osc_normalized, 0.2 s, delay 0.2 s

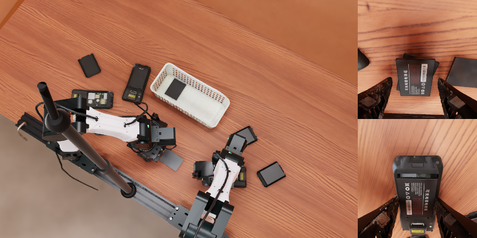R 193 -227 33, -1 -1 -100, 87 49 -2, 52. L 144 37 23, 1 -1 -100, 5 -100 1, 73. Camera -54 -205 1394, 24 15 -96, 52 -85 0

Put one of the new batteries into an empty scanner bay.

[0.001, -0.004, 0.001, 0.005, -0.001, -0.010, 0.02, -0.001, 0.000, -0.002, 0.000, 0.000, 0.000, -0.50]
